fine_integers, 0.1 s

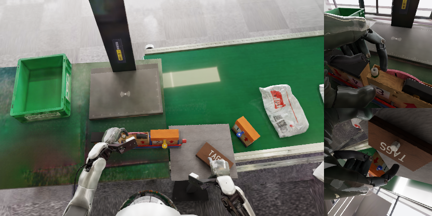R 287 -281 96, 3 -8 -100, 99 12 2, 89, tips 23 95 128, 21 198 117, 2 108 56, -15 114 66, -36 110 60. L 452 143 167, 11 -49 -86, -98 10 -19, 23, tips 21 -115 121, 23 -147 125, 2 -109 60, -15 -115 69, -37 -114 64. Camera 73 -34 1300, 43 -1 -90, -3 -100 -1
28729,-28135,9559,20292,22962,-610,8907,2309,9462,12756,2117,19780,11671,185,10760,5624,-1486,11430,6565,-3603,10988,6037,45207,14269,16746,18361,-21330,6785,2302,2082,-11515,12094,2265,-14704,12452,172,-10906,6021,-1483,-11490,6866,-3693,-11426,6436

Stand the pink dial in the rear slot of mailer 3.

28721,-28140,9548,20293,22950,-596,9068,2302,9534,12729,2120,19716,11702,184,10761,5624,-1486,11431,6565,-3603,10988,6037,44074,14725,15791,18369,-21230,7135,2700,2082,-11558,12057,2265,-14676,12443,171,-10908,6014,-1483,-11490,6865,-3693,-11426,6436
